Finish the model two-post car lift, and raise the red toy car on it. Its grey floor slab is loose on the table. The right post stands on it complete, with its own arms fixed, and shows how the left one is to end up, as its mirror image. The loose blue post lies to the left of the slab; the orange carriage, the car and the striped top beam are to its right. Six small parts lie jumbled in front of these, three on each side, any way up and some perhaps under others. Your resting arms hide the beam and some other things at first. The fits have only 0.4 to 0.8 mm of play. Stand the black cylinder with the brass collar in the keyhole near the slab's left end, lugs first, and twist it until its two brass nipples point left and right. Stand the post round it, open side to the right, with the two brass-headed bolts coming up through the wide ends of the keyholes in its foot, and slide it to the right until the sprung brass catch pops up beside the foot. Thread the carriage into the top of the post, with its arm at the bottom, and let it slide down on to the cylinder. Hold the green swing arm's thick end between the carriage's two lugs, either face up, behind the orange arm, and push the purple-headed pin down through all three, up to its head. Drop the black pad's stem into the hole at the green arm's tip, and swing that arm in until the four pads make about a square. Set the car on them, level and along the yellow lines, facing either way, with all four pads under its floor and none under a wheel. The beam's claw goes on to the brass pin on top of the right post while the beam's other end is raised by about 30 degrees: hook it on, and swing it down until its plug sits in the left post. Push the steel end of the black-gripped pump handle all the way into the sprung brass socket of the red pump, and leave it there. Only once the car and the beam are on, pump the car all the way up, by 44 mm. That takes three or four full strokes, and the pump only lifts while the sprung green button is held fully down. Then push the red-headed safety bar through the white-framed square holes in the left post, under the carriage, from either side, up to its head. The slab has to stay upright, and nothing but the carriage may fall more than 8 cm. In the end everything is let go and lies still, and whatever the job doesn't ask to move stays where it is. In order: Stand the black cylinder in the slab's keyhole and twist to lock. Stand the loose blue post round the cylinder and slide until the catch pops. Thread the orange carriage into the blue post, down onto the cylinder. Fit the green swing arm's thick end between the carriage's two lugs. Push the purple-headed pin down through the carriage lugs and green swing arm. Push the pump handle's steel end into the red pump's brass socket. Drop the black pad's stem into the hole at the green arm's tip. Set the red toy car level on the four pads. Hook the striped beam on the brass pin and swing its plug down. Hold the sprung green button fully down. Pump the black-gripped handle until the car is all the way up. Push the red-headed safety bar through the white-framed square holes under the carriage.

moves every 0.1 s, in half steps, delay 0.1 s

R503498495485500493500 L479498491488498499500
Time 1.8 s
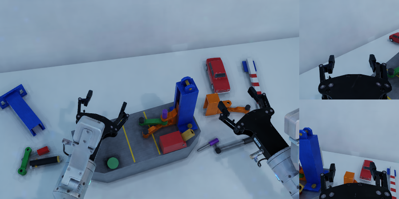C556 R544646349455497589589496545071e606650216 L476647348527498596594522474070e439647206

R507498489471500483500 L459498483476496499500
R511484486469500481500 L442488475469496501500
R511482486471500481500 L439488472465496500500
R510480490471500481500 L434484473467494501500
R510482492469498481500 L436486473467492501500
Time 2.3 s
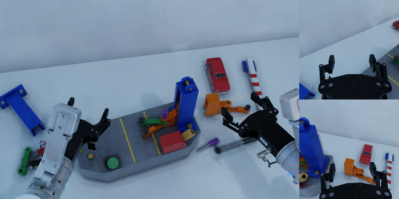C556 R546648346457528586589495546071e609649220 L465648343524523594595513473070e433644204

R509478498471498483500 L436484475467492501500
R508480502471498483500 L436482475467492501500
R508478494469496483500 L433480477469492501500
R507476487469496483500 L435480477469492501500
R513476489472496479500 L433480477469492501500
